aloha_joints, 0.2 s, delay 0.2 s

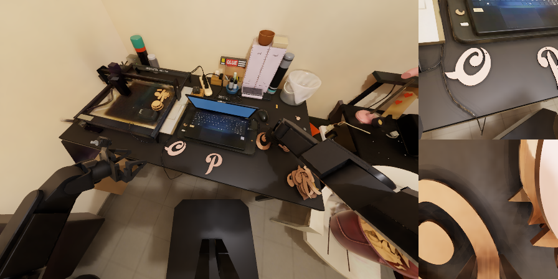R joints -30 27 41 -60 -63 -51 63, 551 -327 17, 0 0 -100, -62 -79 0, 16. L joints -26 -35 18 108 53 -34 -44, 395 304 202, 62 -53 -59, -50 -84 22, 99. Torso joints 13. Base. Camera 217 27 644, 50 -1 -86, 0 -100 1
[-0.455, -0.608, 0.308, 1.889, 0.929, -0.587, -0.775, 0.99, -0.522, 0.479, 0.715, -1.044, -1.103, -0.894, 1.091, 0.16, 0.013, 0.000, 0.000, 0.000]

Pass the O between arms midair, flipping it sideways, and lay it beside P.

[-0.455, -0.608, 0.308, 1.889, 0.929, -0.587, -0.775, 0.99, -0.523, 0.540, 0.740, -1.204, -1.095, -0.999, 1.195, 0.10, 0.013, 0.000, 0.000, 0.000]
